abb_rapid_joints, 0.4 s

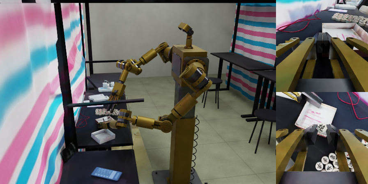R joints -33 89 51 -68 30 80 5, 550 41 79, 40 40 -83, 73 -68 3, 22. L joints 49 81 -85 -57 -66 57 63, 629 149 24, 41 -83 -38, -89 -45 1, 1. Camera 517 1775 860, -10 -93 -34, -99 11 0
T_ROB_R: MoveAbsJ [-32.8,88.9,50.8,-67.7,29.8,80.3,5.4], vmax, fine, tool0;
T_ROB_R: g_MoveTo 22.1;
T_ROB_L: MoveAbsJ [48.5,80.7,-84.9,-56.7,-65.5,57.3,62.6], vmax, fine, tool0;
T_ROB_L: g_MoveTo 1.1;

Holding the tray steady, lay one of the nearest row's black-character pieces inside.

T_ROB_R: MoveAbsJ [-32.1,99.1,53.0,-47.7,22.8,60.8,1.3], vmax, fine, tool0;
T_ROB_R: g_MoveTo 11.6;
T_ROB_L: MoveAbsJ [48.2,80.8,-84.7,-56.8,-65.6,57.7,62.5], vmax, fine, tool0;
T_ROB_L: g_MoveTo 0.0;
